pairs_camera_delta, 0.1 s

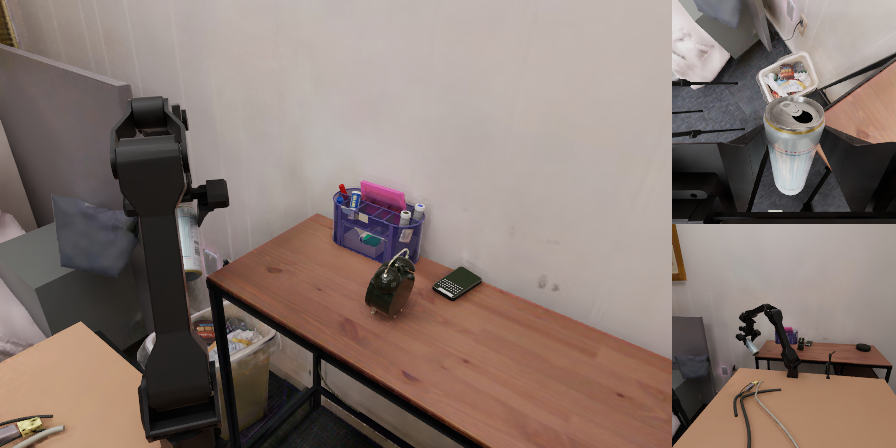R -307 0 947, -10 69 71, 96 -11 25, 52. Camera 604, 2 -86 -51

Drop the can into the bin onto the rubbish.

position x=+0 y=+0 z=+0 grip=-4
